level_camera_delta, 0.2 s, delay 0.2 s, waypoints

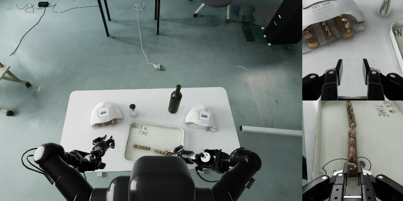R 115 1205 249, -73 64 23, 31 1 95, 18. L -276 1162 350, 14 68 72, 98 0 -19, 36. Camera 1235, 0 88 47, 100 0 0

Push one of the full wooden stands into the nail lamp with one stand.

R522479503501510500488 L500500500499501500501
